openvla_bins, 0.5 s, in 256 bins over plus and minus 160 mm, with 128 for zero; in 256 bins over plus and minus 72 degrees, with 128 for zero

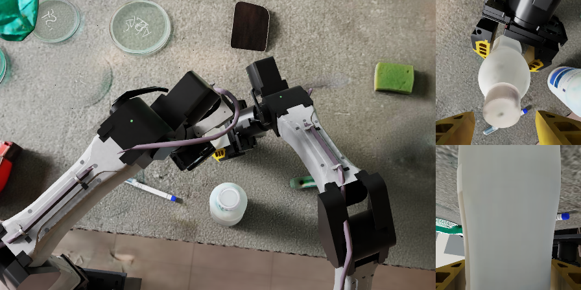R -14 -17 991, -75 28 60, 29 95 -8, 56. L -47 -15 855, 21 1 98, 61 78 -14, 48. Camera 1049, 0 -27 -96

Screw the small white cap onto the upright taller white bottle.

138 115 135 108 113 132 115 126 127 121 128 128 128 134
